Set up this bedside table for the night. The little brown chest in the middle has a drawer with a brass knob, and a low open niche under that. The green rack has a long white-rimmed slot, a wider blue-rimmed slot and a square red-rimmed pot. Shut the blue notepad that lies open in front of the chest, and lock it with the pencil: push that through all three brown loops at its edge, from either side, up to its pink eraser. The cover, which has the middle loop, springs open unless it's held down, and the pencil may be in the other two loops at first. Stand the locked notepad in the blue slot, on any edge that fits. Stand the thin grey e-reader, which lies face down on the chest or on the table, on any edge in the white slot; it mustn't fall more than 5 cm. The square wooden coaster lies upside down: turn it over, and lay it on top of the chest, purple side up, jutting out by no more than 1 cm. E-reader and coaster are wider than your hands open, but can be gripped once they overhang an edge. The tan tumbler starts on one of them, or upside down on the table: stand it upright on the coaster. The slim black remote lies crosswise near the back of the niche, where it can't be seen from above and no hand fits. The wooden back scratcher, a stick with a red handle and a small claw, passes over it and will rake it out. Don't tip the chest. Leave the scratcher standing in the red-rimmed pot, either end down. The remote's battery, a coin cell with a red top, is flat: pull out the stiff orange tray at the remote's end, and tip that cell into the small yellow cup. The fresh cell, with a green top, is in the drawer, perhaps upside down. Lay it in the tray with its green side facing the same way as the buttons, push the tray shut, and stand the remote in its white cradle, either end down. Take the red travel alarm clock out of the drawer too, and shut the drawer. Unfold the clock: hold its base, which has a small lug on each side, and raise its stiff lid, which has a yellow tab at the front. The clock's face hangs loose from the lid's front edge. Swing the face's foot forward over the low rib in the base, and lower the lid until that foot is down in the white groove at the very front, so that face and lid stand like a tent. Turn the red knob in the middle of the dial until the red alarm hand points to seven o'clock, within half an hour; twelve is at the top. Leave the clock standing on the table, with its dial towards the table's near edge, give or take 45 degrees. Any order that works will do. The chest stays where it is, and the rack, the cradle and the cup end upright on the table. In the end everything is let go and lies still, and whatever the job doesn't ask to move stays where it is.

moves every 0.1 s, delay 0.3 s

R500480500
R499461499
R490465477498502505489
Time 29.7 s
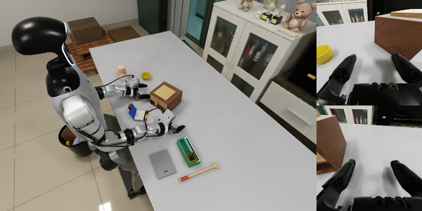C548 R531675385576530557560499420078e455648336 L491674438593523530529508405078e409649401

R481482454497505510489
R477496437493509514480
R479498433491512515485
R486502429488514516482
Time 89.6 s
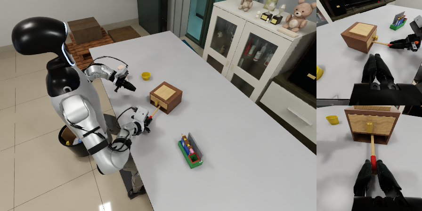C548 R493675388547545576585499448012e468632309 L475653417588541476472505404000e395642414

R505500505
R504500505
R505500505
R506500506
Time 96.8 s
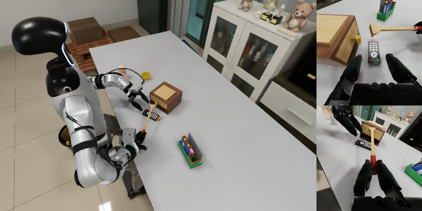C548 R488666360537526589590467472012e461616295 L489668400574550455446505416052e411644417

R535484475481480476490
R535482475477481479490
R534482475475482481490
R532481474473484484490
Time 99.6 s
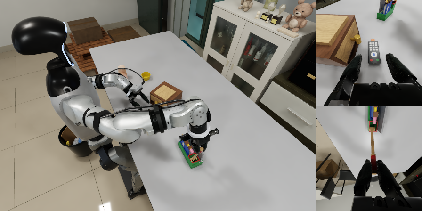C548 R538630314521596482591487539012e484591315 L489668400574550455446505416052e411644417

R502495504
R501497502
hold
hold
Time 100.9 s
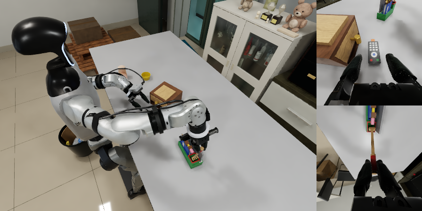C548 R539630314525595483590484541012e483591313 L489668400574550455446505416052e411644417

R499509499
R499509499e499497500
R499510499e499496499
R499509498
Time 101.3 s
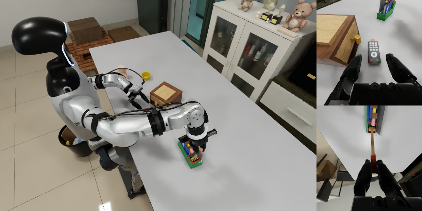C548 R539633315525595484589483541012e482591312 L489668400574550455446505416052e411644417

R499511499
R499509499
R499509499
R499509498
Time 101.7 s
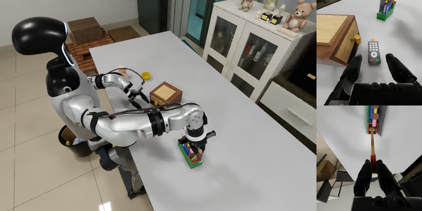C548 R539635315525595484589484542012e482591312 L489668400574550455446505416052e411644417

R500510498
R499509499
R499509499
R499510500
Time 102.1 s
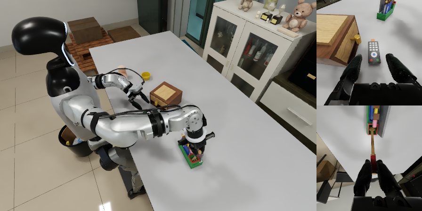C548 R539638315525595484589483542012e482591312 L489668400574550455446505416052e411644417

R499510499
R499510500
R499510500
R499509500
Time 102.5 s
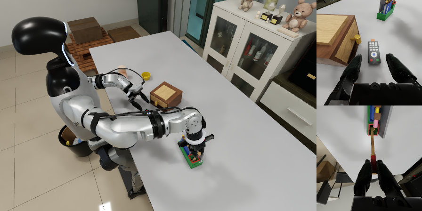C548 R539640315525595484589483542012e482592312 L489668400574550455446505416052e411644417

R500506500
R500504500
R499504500
R500500500
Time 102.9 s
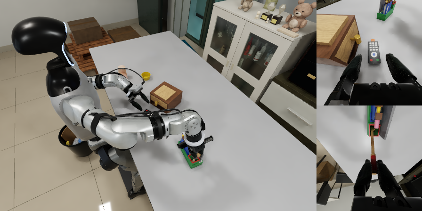C548 R538643315525595484589483542012e482593312 L489668400574550455446505416052e411644417

hold
hold
hold
hold
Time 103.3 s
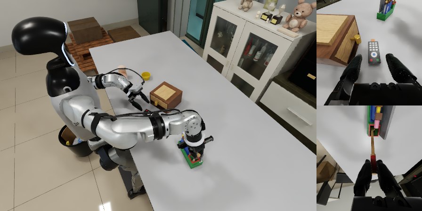C548 R539643315525595484590483541012e482593312 L489668400574550455446505416052e411644417

L503509497
L504516495
L505520494500499499500
L504517494
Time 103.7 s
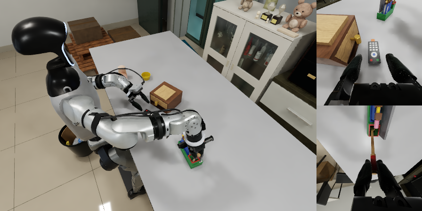C548 R539643315525595484589483541012e482593312 L489668400574550455446505416052e411644417

L502514495
L502511496
L502510497
L502510497
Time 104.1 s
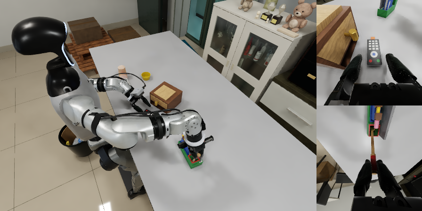C548 R539643315525595484589483541012e482593312 L491674398575549455446505416052e412645415

L502509497
L503508496
L503506497
L502503497
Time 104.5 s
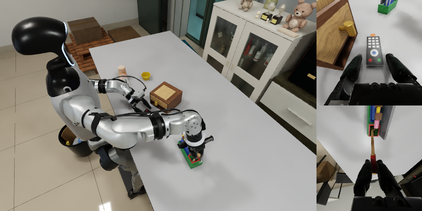C548 R539643315525595484589483541012e482593312 L491677398575550456446505416052e412645414

L501501498
hold
hold
L500499498
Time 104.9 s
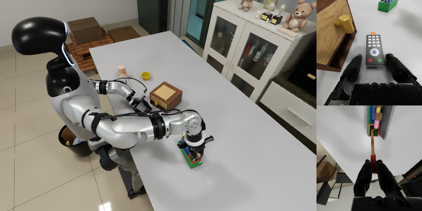C548 R539643315525595484589483541012e482593312 L492679397575550456446505416052e413645414

hold
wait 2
L500500499500500500460
L500500499500500500460
L500500500500500500462
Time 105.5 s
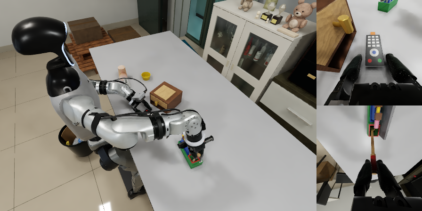C548 R539643315525595484589483541012e482593312 L492679397575550456446505416052e413645413

L500500500500500500464
L500500500500500500464
L500500500500500500464
hold
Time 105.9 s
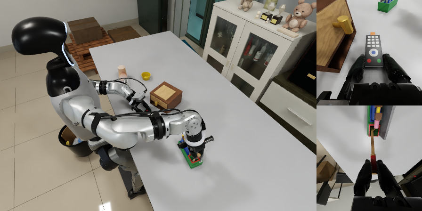C548 R539643315525595484589483541012e482593312 L492679397575550456446505416038e413645414

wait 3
R500500500500500499524 L498488500500501499490
R500500500500500499524 L497475501500503498490
R500500500500500499519 L488475504498511493490
L480484508496518490490
R496497508 L476489513494522486490
R491495518 L476491515491523486490
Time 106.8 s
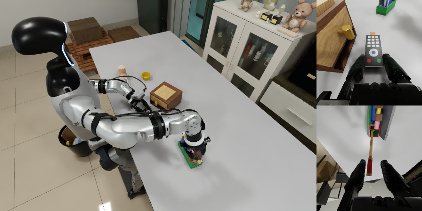C548 R538643315525595484589484542033e482593312 L491675397574549453444507418038e412645415

R483491529 L483486519487521487490
R478488536 L490481521484520489490
R474497547505500506500 L496486517488512494490
R472508555509500511500 L497494510493504497490
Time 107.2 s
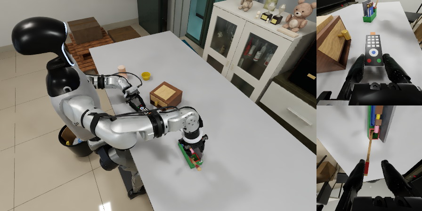C548 R536642319525595484590484541035e482592312 L483672400564536432425510435038e409642420

R470517560515499515500 L498499505
R468519562518497515500 L501497504
R466520562521494515494 L501498504
R464519563523492514494 L502498504
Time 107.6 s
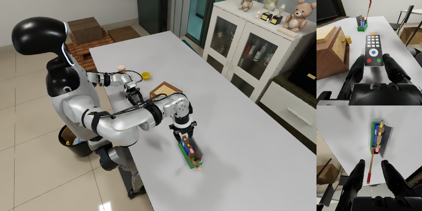C548 R528642332519597486590488541035e483591313 L481668403554523419416508446038e415640423

R462517562526490514494 L501498504
R460514563527489514500 L501499503
R458511563529488514500 L501499501
R456508563530488513500
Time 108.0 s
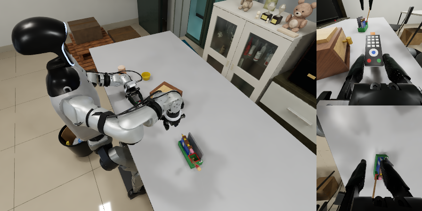C548 R514652354498599511590497544029e486596317 L481668403555522420417508445038e415640423

R453505560530491514500
R452503560530493515500
R468498541521496510500
R485494522512497504500
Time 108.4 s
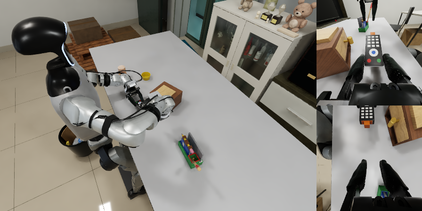C548 R499659374477589539585498553027e487604319 L482668404556521420417509445038e415640423

R498492508505499500500
R498494505
R498495504
R498495504
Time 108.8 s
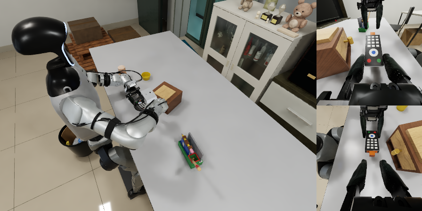C548 R489660386466577555583496556027e487610321 L482668404556521420417509445038e415640423

R498496503
R498497502
R499498501
R499499501
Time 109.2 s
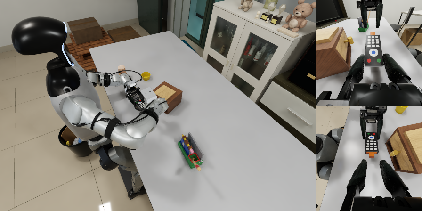C548 R489659387466576556583496556027e487610321 L482668404556521420417509445038e415640423

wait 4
R498504503
R497507505499500500500
R496509506
R498509501
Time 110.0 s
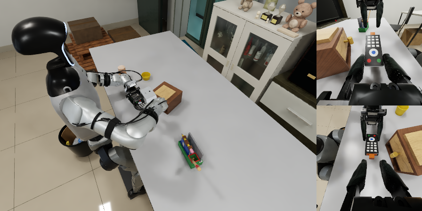C548 R488659387465575556582495557027e487610321 L482668404556521420417509445038e415640423

R500508500
R499509501498502500500
R498510502
R498511502
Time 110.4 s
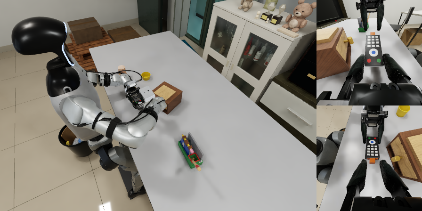C548 R486660390464574557582496557027e487611323 L482668404556521420417509445038e415640423

R499509500
R500507498
R501505497
R501505498
